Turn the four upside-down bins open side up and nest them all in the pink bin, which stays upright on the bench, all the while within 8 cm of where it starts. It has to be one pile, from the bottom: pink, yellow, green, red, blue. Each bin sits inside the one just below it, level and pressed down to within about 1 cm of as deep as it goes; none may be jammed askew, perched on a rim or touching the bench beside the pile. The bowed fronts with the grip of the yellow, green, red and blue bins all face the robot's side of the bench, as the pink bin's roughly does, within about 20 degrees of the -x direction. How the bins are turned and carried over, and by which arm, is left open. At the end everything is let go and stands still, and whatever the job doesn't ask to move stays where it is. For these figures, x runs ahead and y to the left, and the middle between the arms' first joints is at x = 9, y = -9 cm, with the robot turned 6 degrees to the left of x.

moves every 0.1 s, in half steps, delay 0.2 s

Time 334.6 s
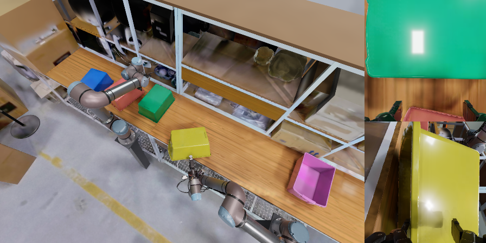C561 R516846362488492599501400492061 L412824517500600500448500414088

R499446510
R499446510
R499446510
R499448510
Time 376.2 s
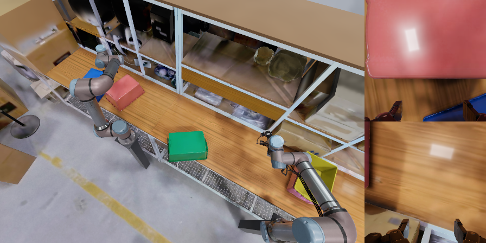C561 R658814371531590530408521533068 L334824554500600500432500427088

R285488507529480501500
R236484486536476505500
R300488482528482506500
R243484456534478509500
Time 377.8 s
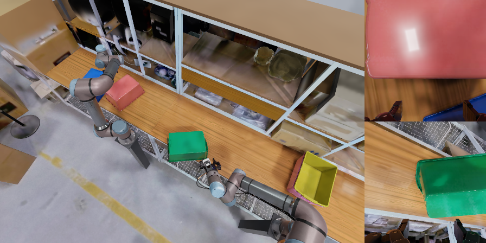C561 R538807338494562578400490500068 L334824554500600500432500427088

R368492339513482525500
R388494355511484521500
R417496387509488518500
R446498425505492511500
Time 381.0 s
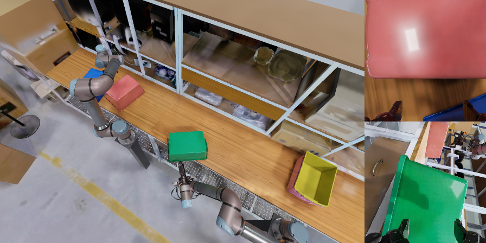C561 R500854351490496599488401495068 L334824554500600500432500427088

R529544505505504516500
R517522504503502508500
R508510502
R504506502
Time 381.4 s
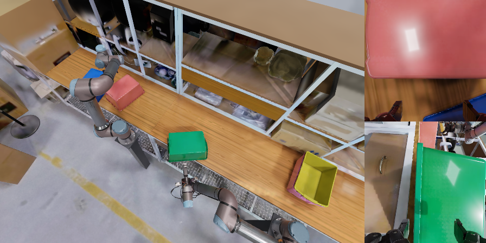C561 R505863352493492599499400491068 L334824554500600500432500427088

R502502503
R501502502
hold
hold
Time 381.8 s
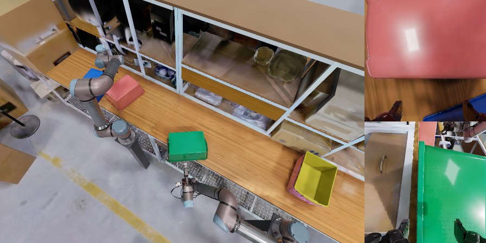C561 R506864352494491599500400491068 L334824554500600500432500427088

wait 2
R505498511
R509496522
R509496522
R514494529
R516488533
R514488529
R515488531
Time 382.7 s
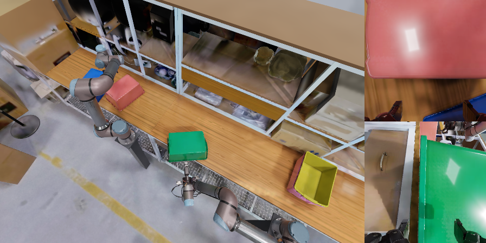C561 R507864355494491599500400491068 L334824554500600500432500427088

R515488535500498500500
R514490529
R513490528
R510490524
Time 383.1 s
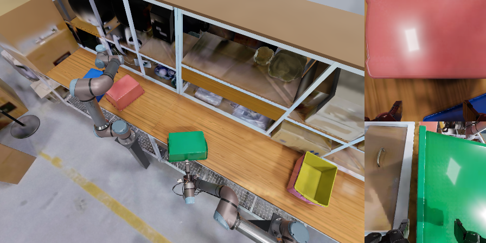C561 R509864359494491599500400491068 L334824554500600500432500427088

R509492522
R510492524
R509486518
R506482513
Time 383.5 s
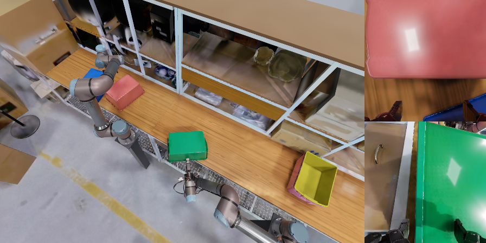C561 R510863362493492599500400492068 L334824554500600500432500427088

R504470510
R501462506
R500454504
R499450503
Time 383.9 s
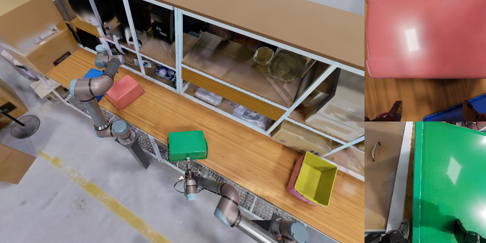C561 R511862364493492599500400492068 L334824554500600500432500427088

R498446501
R498454501
R498454501501500502492
R498452504501500502492
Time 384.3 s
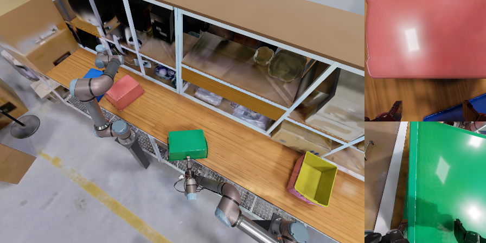C561 R511856364493492599500400492068 L334824554500600500432500427088

R498450504501500502492
R499446506
R499444506
R499444506
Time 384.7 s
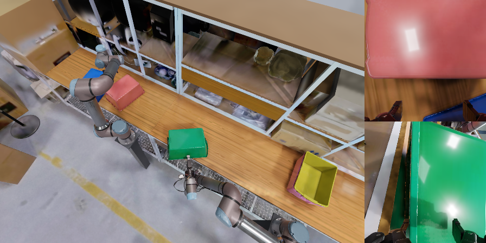C561 R511852364493491599500400491062 L334824554500600500432500427088

R499446506
R499448506
R499448506
R500446507
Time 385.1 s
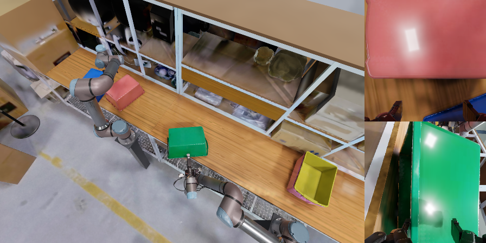C561 R511846365493491599500400491061 L334824554500600500432500427088

R500446507
R498444508
R498444508
R498446508
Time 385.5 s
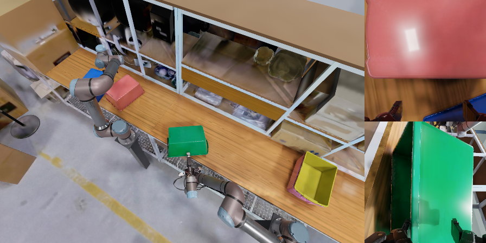C561 R511840366493491599500400491061 L334824554500600500432500427088

R498446508500500500492
R498446508500500500492
R498446508500500500492
R499446510
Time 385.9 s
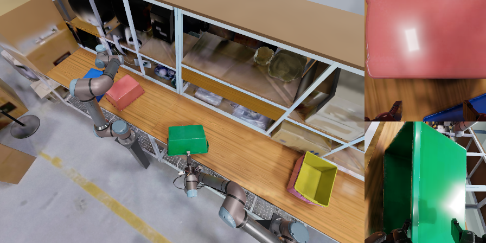C561 R511835367493491599500400491061 L334824554500600500432500427088

R499446510
R500454507
R500462514
R499466524
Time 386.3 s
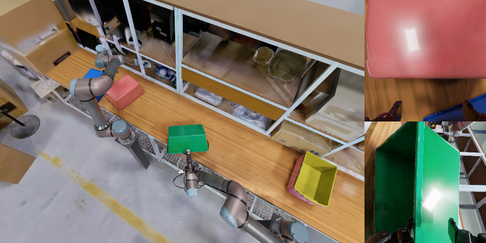C561 R511828368493491599500400491052 L334824554500600500432500427088

R497474525
R497474533
R497476537
R497480533
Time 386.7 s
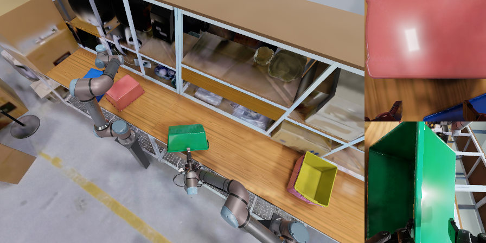C561 R511826370493492599500400492052 L334824554500600500432500427088

R497480533
R497482533
R497488525500498500495
R498492520500498500495
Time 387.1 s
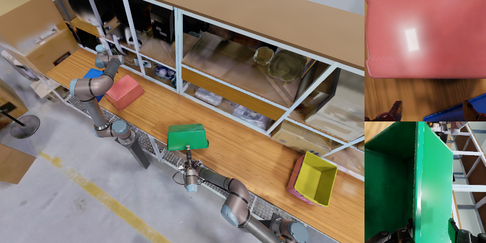C561 R510823375493491599500400491052 L334824554500600500432500427088

R497486511500500500477
R499476506500500500477
R499464503500500500460
R500454500500500500460
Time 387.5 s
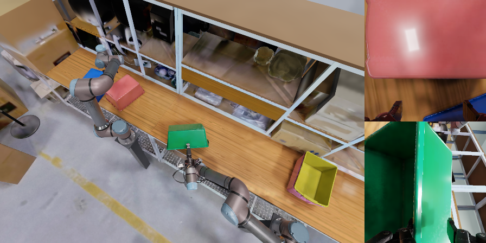C561 R510822377493491599500400491048 L334824554500600500432500427088

R500454500501500502461
R502454499501500502470
R501452497501500502480
R501448497500500500489
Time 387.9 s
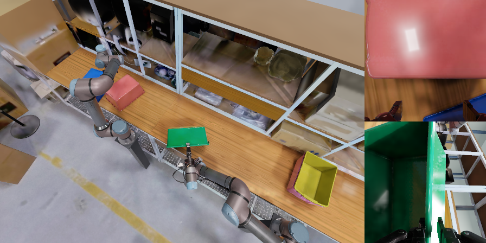C561 R510818377493491599500400491011 L334824554500600500432500427088

R500446496500500500489
R501444494500500500490
R501450494500500500491
R507454500492496498491
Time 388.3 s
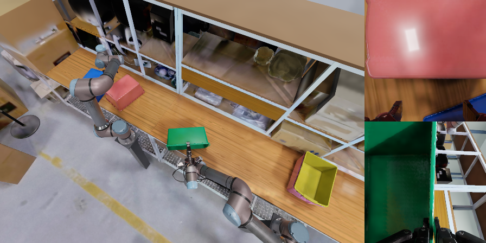C561 R510813377493492599500400491009 L334824554500600500432500427088

R514460508483490496491
R520464513475486494491
R521472515479488497491
R524474516476488496491
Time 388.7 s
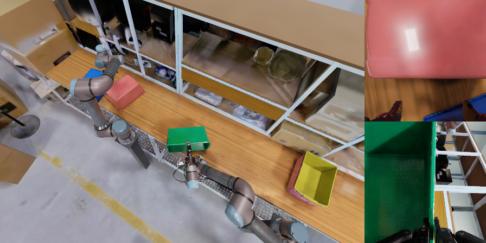C561 R511808377491495599499400495009 L334824554500600500432500427088

R525476517473488495491
R528474518470486493491
R523476514475488494491
R524476516475488494491
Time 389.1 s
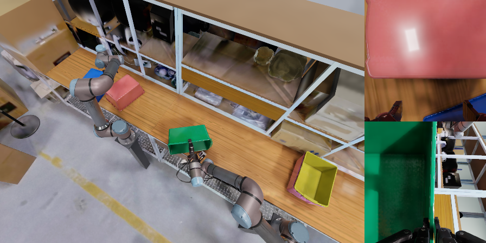C561 R514805380485507599496400506009 L334824554500600500432500427088

R527476516472486494491
R529474520470484493491
R524476516475488494491
R526476515475488494491
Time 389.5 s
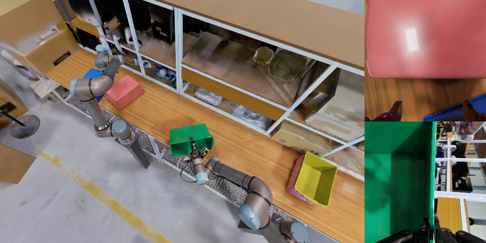C561 R516803382481517597493402516009 L334824554500600500432500427088

R526474515473486495491
R528472518471486495491
R523476514476488496491
R524476516475488494491
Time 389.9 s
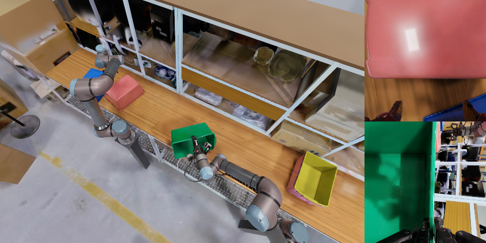C561 R519801385476530592489405528009 L334824554500600500432500427088

R526476515472486494491
R528472518470484493491
R523476514475488494491
R526476515475488494491
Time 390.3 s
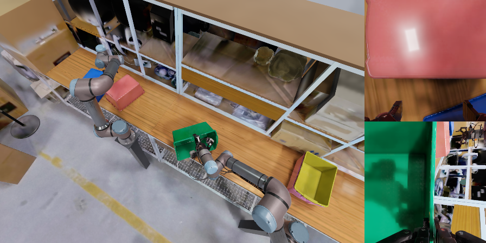C561 R522799387472539588485408537009 L334824554500600500432500427088

R526474515472486494491
R528470518471486495491
R523472514478488495491
R518470510470492490491
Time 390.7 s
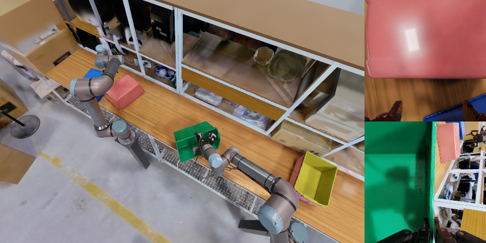C561 R525797389469552580479414547009 L334824554500600500432500427088

R515470505464494487491
R511468503456498483491
R510464501449498480491
R512462500447500476491
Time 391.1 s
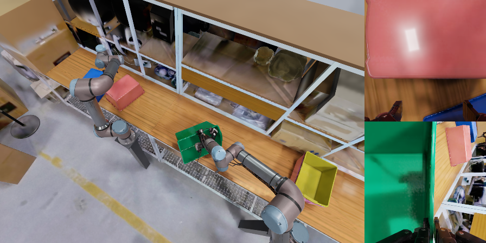C561 R527795390469563571474423558009 L334824554500600500432500427088

R511462498445500476491
R511464498445500476491
R511468498444500474491
R510474496458500482491
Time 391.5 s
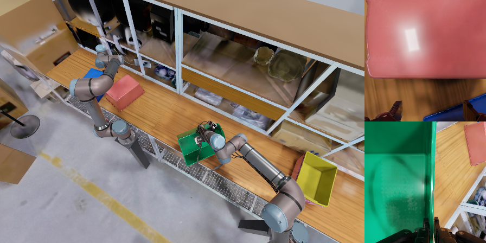C561 R528791391476580554467441573009 L334824554500600500432500427088

R507482496471500488491
R505488497484500493491
R503494498492500498491
R502496499
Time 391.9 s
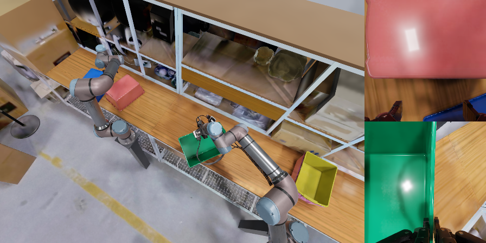C561 R529788391482590540463456582008 L334824554500600500432500427088

hold
hold
hold
hold
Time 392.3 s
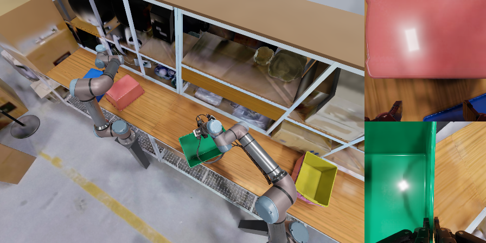C561 R530788391482591538463458583008 L334824554500600500432500427088

hold
R532496506497506499491
R618488518490522499491
R743478522476544499491
R726476518478542499491
R829472497466562502491
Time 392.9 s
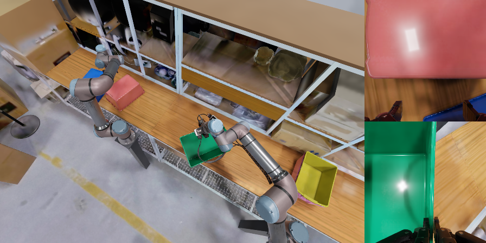C561 R537787392484592537467460586008 L334824554500600500432500427088

R758480489473548503491
R842480450463568505491
R764486450472554504491
R697490457478542502491
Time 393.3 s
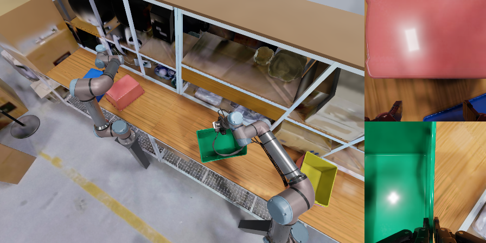C561 R572784393491596528488471595008 L334824554500600500432500427088

R750494414471558506491
R692496426477546505491
R760502372468566509491
R701502391474552507491
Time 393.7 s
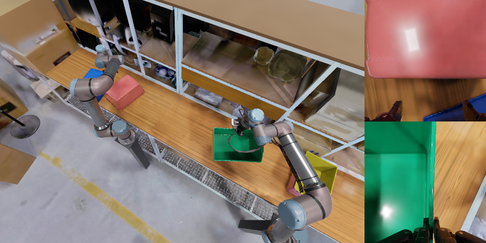C561 R602783386495598518510483598008 L334824554500600500432500427088

R724510352468564509491
R707516337469566510491
R660514367475552509491
R622514386479544508491
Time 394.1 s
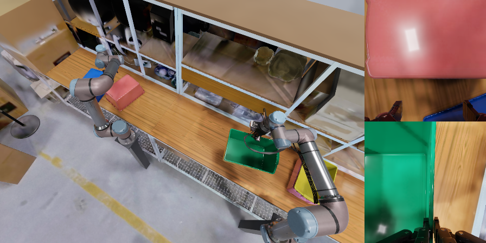C561 R626783373495599509532494595008 L334824554500600500432500427088

R573510424487528506491
R541508453492516503491
R521504473496508500491
R510502486
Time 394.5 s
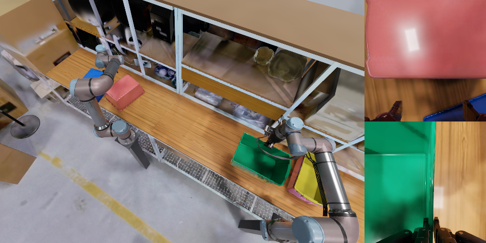C561 R643785359492600501549503587008 L334824554500600500432500427088

R505500492
R501500494
hold
hold
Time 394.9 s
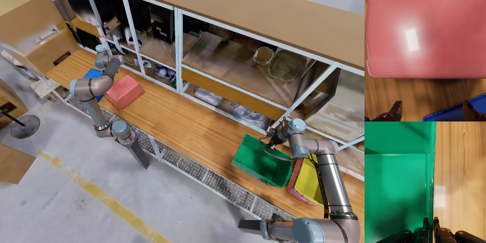C561 R645785357492600500552504586008 L334824554500600500432500427088

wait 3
R508500502501504502491
R536498501501512502491
R578496500501526502491
R630494496502542503491
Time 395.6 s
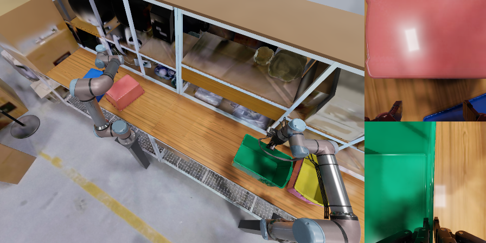C561 R645785357492600499552505585008 L334824554500600500432500427088

R678492487502558503491
R723492471504572502491
R757492450505586504491
R705494454504570502491
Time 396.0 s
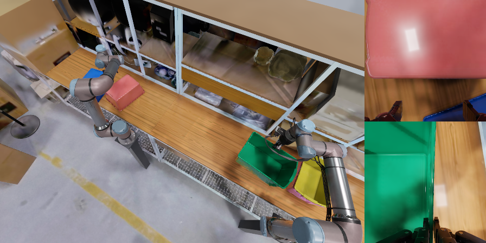C561 R658785356491600501564505576008 L334824554500600500432500427088

R720494433505578504491
R729494410505586504491
R752496382507598503491
R700498401504580502491
